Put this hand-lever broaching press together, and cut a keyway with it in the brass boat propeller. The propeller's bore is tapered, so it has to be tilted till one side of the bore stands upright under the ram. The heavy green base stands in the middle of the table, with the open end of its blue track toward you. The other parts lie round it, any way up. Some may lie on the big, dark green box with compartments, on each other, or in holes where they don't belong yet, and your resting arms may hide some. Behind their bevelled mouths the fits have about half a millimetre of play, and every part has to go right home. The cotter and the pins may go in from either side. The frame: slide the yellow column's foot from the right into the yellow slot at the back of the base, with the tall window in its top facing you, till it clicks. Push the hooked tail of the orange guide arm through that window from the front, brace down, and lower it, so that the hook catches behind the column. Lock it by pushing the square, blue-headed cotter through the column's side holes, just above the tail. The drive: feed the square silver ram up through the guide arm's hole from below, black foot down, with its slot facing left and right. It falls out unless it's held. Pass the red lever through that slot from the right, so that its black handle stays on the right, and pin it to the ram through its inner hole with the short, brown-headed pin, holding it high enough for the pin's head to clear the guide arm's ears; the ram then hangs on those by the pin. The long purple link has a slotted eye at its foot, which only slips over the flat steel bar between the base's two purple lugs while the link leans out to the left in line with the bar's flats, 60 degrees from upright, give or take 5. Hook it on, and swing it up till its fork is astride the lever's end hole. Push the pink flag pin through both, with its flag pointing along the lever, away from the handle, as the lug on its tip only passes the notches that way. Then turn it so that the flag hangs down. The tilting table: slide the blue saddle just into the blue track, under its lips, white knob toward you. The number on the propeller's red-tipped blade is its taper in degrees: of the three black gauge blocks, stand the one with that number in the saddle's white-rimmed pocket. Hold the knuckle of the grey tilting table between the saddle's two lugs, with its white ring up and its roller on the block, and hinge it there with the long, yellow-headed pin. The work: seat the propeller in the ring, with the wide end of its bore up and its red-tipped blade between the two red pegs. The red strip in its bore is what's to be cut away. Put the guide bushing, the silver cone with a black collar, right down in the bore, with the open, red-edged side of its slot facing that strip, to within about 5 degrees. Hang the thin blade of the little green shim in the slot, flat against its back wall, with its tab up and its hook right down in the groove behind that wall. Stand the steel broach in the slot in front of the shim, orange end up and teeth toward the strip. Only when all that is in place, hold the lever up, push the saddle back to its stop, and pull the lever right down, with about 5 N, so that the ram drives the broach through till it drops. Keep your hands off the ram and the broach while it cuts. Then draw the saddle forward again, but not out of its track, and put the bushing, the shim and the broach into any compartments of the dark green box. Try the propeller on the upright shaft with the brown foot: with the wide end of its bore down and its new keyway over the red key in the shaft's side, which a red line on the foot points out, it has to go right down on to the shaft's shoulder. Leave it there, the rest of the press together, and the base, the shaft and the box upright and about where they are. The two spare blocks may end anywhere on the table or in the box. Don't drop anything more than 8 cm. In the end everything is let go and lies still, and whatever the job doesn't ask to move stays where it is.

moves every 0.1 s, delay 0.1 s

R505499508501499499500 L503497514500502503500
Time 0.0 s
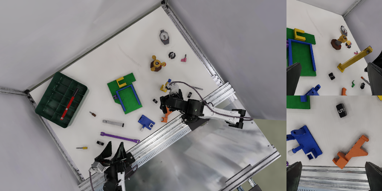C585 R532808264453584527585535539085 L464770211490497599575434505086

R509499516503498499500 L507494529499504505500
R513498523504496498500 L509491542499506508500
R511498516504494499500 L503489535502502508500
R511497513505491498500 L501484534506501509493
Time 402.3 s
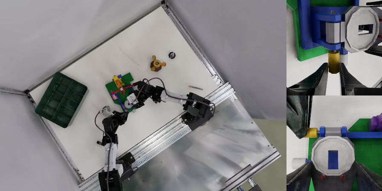C585 R476832263422545456452503588058 L473839250529560575561428534014

L499498505
L499498506
L500500500500500500490
hold
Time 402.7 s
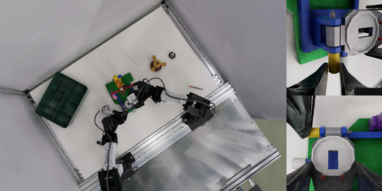C585 R476832263422545456452503588058 L473839251529560575561428533014

hold
hold
L500500500500500500530
L500500500500500500530
L500500500500500500527
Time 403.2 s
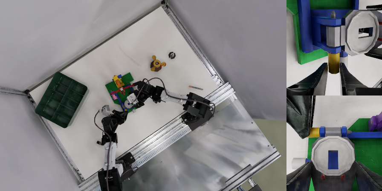C585 R476832263422545456452503588058 L472839251529560575561428534027

hold
hold
hold
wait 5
R499500500501500500528
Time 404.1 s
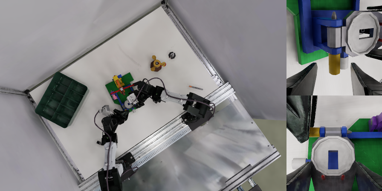C585 R476832263422545456452503588058 L472839251529560575561428534043

R499500500501500500528
R499500500501500500526
R500500502
R500501504
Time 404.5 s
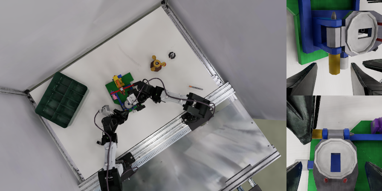C585 R476832262423545455451503587085 L472839251529560575561428534043

R500501504
R500501504
R500501504
R500501504
R500501504
R500501503
R500500503
R500500502
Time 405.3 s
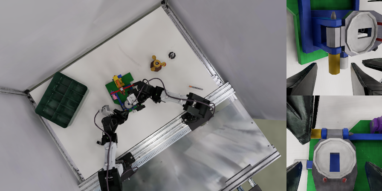C585 R476832262423545456451502587085 L472839251529560575561428534043

hold
hold
hold
hold
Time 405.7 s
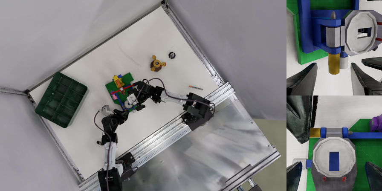C585 R476833262423546456452502588085 L472839251529560575561428534043

hold
R499494502500500502500 L500502496
R499490503500501503500 L501503493498500500500
R500484503500501503500 L499499489
R500480503 L497496485
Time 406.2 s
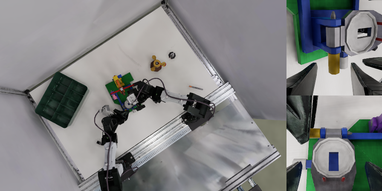C585 R476832263422545457452501588085 L473839251529560575561428534043

R500476501 L494491480
R501474499 L492488476498501500500
R502473497 L490487473498502500500
R504472495 L490486473497502500500
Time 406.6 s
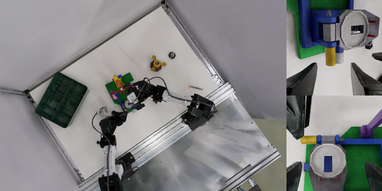C585 R475823264420543458453498588085 L470833249528558577560427533043

R513484490496502494500 L494493478497502500500
R523497485493505491500 L500499484496503500500
R531500481491509489482 L503503490497503501500
R537500477490512488482 L503503493497503501500
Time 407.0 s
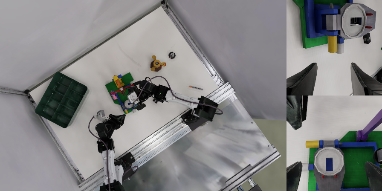C585 R477815264419543460455498589083 L467830244528558576560427533043

R543500476488516487468 L502502495
R546500478487519488481 L502501495
R540506483487518488486 L501500496
R537512489485520488482 L501499498
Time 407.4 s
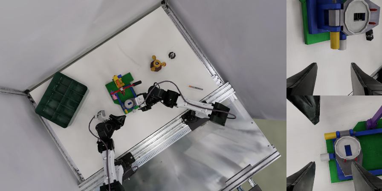C585 R489808258416544468466505594049 L468831243529560575561428534043

R534517493483522488483
R531523504481525488487
R526522511480526489500
R514524521479526491500
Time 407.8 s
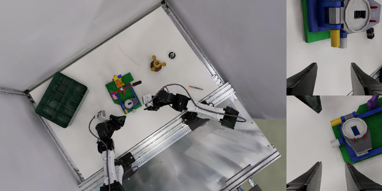C585 R498807258413545479485517597032 L468831243530560574562429533043

R506531527478527491500
R503534529478526493500
R500531527478525495500
R500525527479524498500
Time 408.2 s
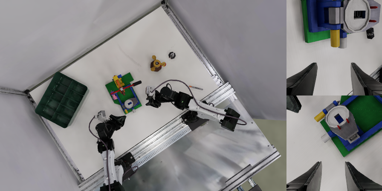C585 R501812267413548492510534594032 L468831243530560574562429533043

R500521527479524500500
R501521527480524501500
R502522527479524502500
R503522527479523502500
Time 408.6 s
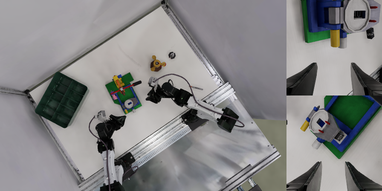C585 R503816276412548504530549582032 L468831243530560574562429533043

R504521528479523503500
R505520527480523504500
R506520527480523504500
R508519526480523505500
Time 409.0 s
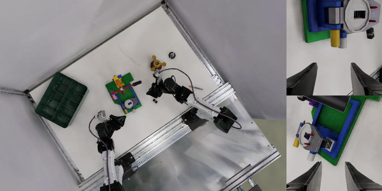C585 R506819285413547515545562564032 L468831243530560574562429533043

R508518527480523506500
R510519526481523506500
R511519526481523507500
R512518525481523507500
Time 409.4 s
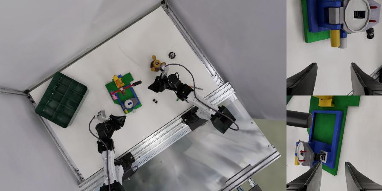C585 R510823294415546526553573542032 L468831243530560574562429533043

R513517525481524508500
R514517525481524509500
R515517525482524509500
R517517525482523510500
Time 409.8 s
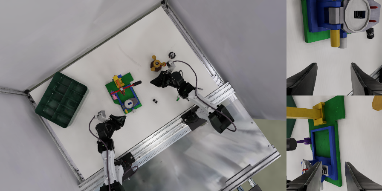C585 R514826301419546537555582518032 L468831243530560574562429533043

R518516524483523510500
R513513517487517508500
R511513514488515508500
R510512511489513508500
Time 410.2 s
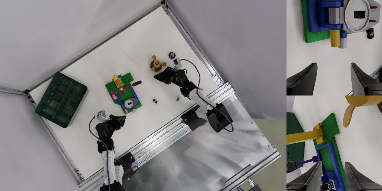C585 R520828308424545547550587497032 L468831243530560574562429533043

R512514511489514507500
R511514508490512506500
R507511507492510505500
R505510506493508505500
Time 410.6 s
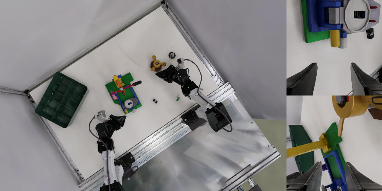C585 R523829312427544552543589485032 L468831243530560574562428533043

R506511507493508504500
R507511508493508504500
R507510507493508504500
R506510506494507503500
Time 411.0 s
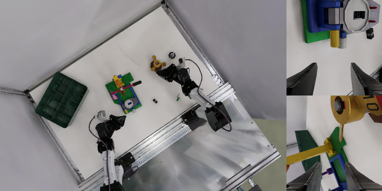C585 R524829314429544555539590479032 L468830243530560575562428533043

R503510503495505502500
R502510501496504502500
R501510500497503501500
R501510500497503501500
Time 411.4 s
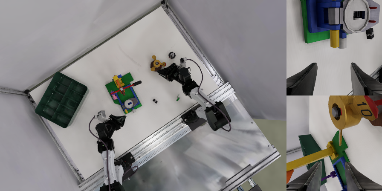C585 R525829315430544556536590475032 L468830243530560575562428533043

R502510499497502501500
R502510498497502500500
R502508498
R501503499
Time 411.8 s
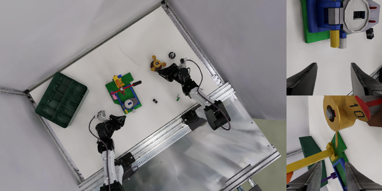C585 R526831315431545556536589473032 L468830243530560575562428533043

hold
hold
hold
R495494501502498501500
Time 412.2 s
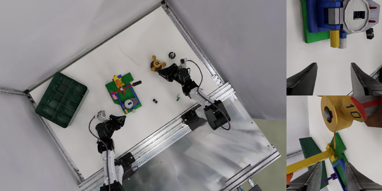C585 R526831315431545557535589472032 L468830243530560575562428533043

R490487503504498502500
R483493508503498501500
R477498512503498501500
R479499514
R482498516503500502500
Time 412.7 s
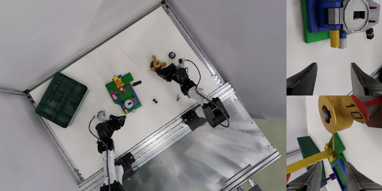C585 R523834316431546555537589472032 L468830243530560575562428533043

R485494517504501502500
R485493517504501502500
R486492514504501502500
R488492512504501502500
